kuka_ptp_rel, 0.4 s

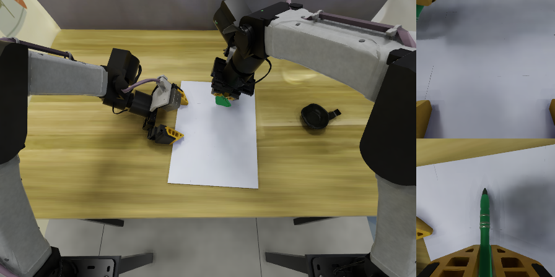R joints 30 129 105 -51 -9 42, 415 -26 52, 14 27 -95, -16 -94 -30, 7. L joints -12 126 72 -24 59 76, 364 80 13, -6 -85 -52, -100 8 -1, 94. Camera 62 14 539, 42 -1 -91, -1 -100 1

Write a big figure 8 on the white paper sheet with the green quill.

R: PTP_REL {A1 -0.71, A2 -1.80, A3 -3.15, A4 1.99, A5 -0.44, A6 0.00}
R: GRIP(0.0)
